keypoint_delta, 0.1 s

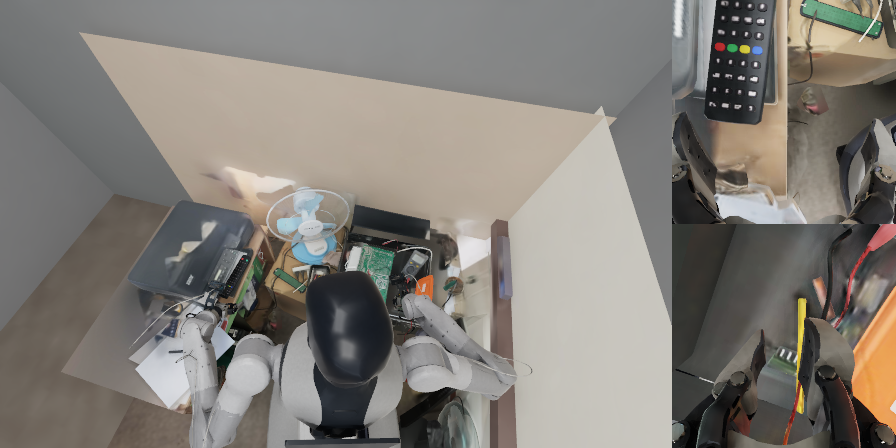R 298 1342 437, -6 89 45, 97 -5 22, 25. L -449 1265 402, 16 71 69, 97 0 -23, 113. Camera 1399, 0 85 53, 100 0 0

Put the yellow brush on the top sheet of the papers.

R502504498504500500495501498 L501501503505500499496500501
